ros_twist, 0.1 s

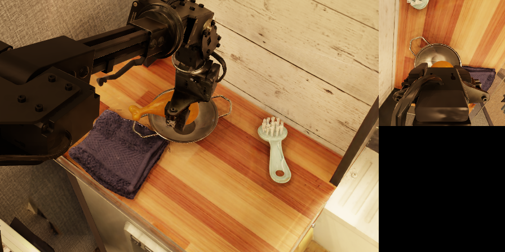R 328 60 57, -1 7 -100, -96 -29 -1, 42. Camera 35 -183 582, 43 35 -83, 62 -78 0

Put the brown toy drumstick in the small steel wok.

twist: {linear: {x: 0.000, y: -0.004, z: 0.002}, angular: {x: 0.00, y: 0.00, z: 0.00}}
gripper: {position: 0.000}
